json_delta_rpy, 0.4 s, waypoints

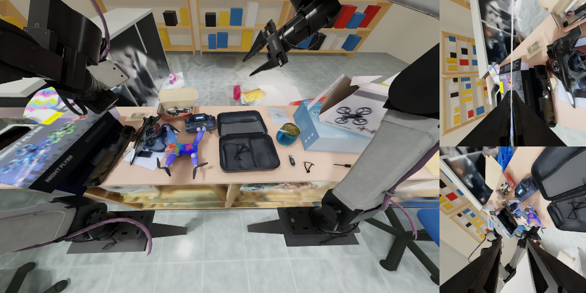R 388 -107 291, 8 75 -65, -56 -51 -66, 39. L 310 347 248, 60 56 -56, -22 -56 -80, 2. Camera -21 -3 458, 57 -2 -82, -2 -100 1

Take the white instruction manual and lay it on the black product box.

{"right": {"rotation": {"roll": 0.0, "pitch": 0.1, "yaw": -0.1}, "grip": 0.45}, "left": {"position": {"x": -61.4, "y": 137.5, "z": -24.2}, "rotation": {"roll": 13.7, "pitch": 4.8, "yaw": 23.9}, "grip": 0.00}}
